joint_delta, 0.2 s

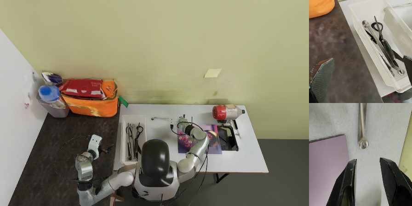R joints -83 -50 96 14 31 39 18, 403 -187 64, 55 -7 -83, 83 -7 56, 26. L joints 48 65 103 -34 -70 78 -54, 161 280 255, 73 -33 -60, -37 -93 5, 82. Camera -152 21 1124, 56 -1 -83, 0 -100 1

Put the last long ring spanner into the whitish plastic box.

R517527502561489465502501
